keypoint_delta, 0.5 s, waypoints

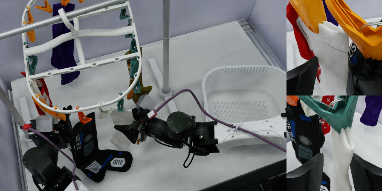R -62 820 437, -91 3 41, 41 -1 91, 40. L -266 835 442, -5 1 100, 100 -2 5, 40. Camera 1097, 0 84 54, 100 0 0

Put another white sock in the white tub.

R500500500516500536484500464 L501501500459501497539499502
